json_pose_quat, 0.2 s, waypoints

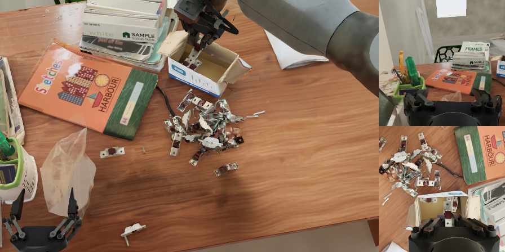R 683 -108 148, 12 4 -99, 66 74 11, 16. L 416 226 146, 95 -12 -27, -14 -99 -4, 89. Camera 117 11 1006, 41 -7 -91, -17 -98 0
{"right": {"position": [0.683, -0.108, 0.148], "rotation": [0.051, 0.356, 0.932, 0.040], "gripper": 0.016}, "left": {"position": [0.416, 0.226, 0.146], "rotation": [0.026, 0.795, -0.068, 0.603], "gripper": 0.089}}

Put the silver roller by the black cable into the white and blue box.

{"right": {"position": [0.692, -0.118, 0.121], "rotation": [0.050, 0.356, 0.932, 0.037], "gripper": 0.000}}
